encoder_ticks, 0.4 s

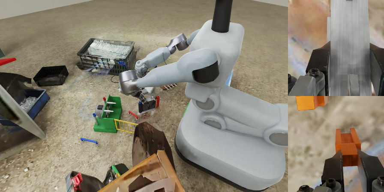R joints -12 67 -54 63 145 -10 63, 484 -122 89, 1 0 -100, -56 -83 0, 14. L joints -2 -74 88 -55 -28 -17 50, 373 -28 108, -36 -44 -82, -77 64 0, 29. Camera -36 773 1090, 34 -62 -71, -88 -48 0
1912,2806,1439,2765,3699,1933,2770,14,2020,1201,3054,1417,1731,1859,2621,29

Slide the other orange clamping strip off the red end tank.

1905,2815,1434,2747,3694,1927,2758,0,2020,1201,3054,1417,1731,1859,2621,0
